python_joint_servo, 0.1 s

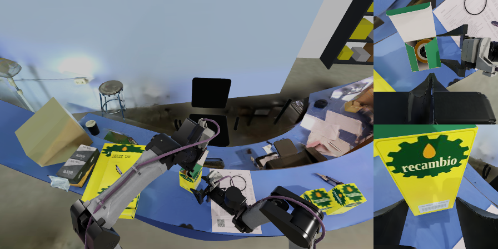R joints 46 113 33 75 -3 0, 313 28 62, 65 75 -11, 76 -65 0, 74. L joints -39 96 103 -62 1 -1, 306 59 244, 44 -37 -82, -63 -78 1, 0. Camera -63 73 885, 66 2 -75, 4 -100 1
right.servo_j([0.804, 1.976, 0.567, 1.304, -0.057, -0.005])
right.gripper.move(0.074)
left.servo_j([-0.682, 1.677, 1.795, -1.076, 0.010, -0.013])
left.gripper.move(0.000)

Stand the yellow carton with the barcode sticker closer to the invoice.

right.servo_j([0.804, 1.968, 0.560, 1.314, -0.057, -0.003])
right.gripper.move(0.035)
left.servo_j([-0.691, 1.693, 1.774, -1.044, 0.015, 0.004])
